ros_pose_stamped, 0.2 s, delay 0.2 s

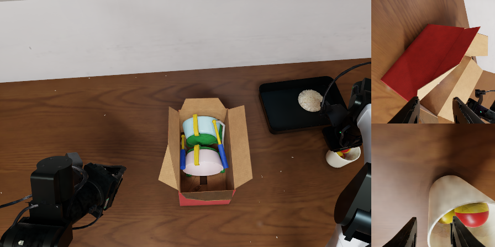R 387 -449 94, 5 -11 -99, 14 -98 12, 28. L 293 140 258, 61 -46 -64, 51 -39 77, 27. Camera 69 3 896, 47 -3 -88, -8 -100 -1
right_pose: {position: {x: 0.3874, y: -0.4494, z: 0.0938}, orientation: {x: 0.996, y: 0.071, z: 0.021, w: 0.059}}
right_gripper: {position: 0.0280}
left_pose: {position: {x: 0.2925, y: 0.1397, z: 0.2583}, orientation: {x: 0.813, y: 0.401, z: 0.188, w: 0.378}}
left_gripper: {position: 0.0273}

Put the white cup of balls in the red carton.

right_pose: {position: {x: 0.3778, y: -0.4460, z: 0.0812}, orientation: {x: 0.996, y: 0.074, z: 0.004, w: 0.049}}
right_gripper: {position: 0.0282}
left_pose: {position: {x: 0.2927, y: 0.1397, z: 0.2584}, orientation: {x: 0.813, y: 0.401, z: 0.188, w: 0.378}}
left_gripper: {position: 0.0281}
